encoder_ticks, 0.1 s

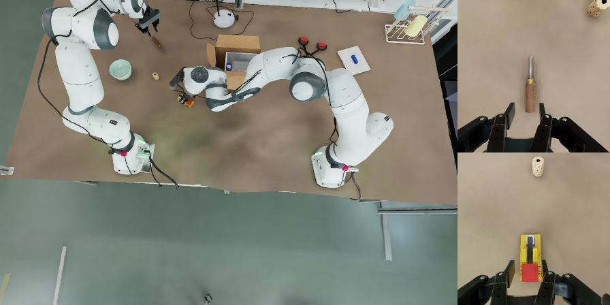R joints 46 58 34 -77 -52 144 40, 281 251 62, 19 34 -92, 86 -50 -1, 46. L joints -11 31 8 -101 -8 132 138, 659 482 98, -1 -3 -100, -69 72 -2, 42. Camera -317 -10 1201, 26 1 -97, 6 -100 1
2572,2704,2429,1173,1456,3688,2506,46,1925,2403,2139,894,1959,3546,3617,42

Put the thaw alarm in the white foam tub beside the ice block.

2572,2695,2426,1165,1459,3684,2506,46,1917,2423,2148,913,1978,3554,3608,42
